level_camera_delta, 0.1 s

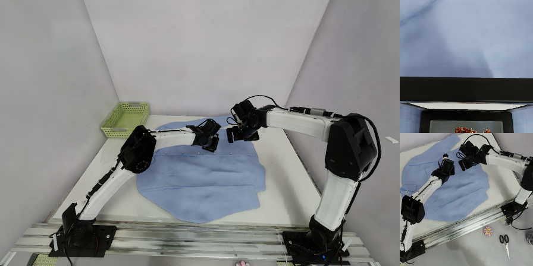R 197 527 566, -7 88 48, -99 1 -15, 93. L 66 623 638, 25 72 65, 93 0 -36, 60. Camera 652, 1 66 75, 100 -2 0

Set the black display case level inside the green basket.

R500500500500500500501 L504456504513500491533
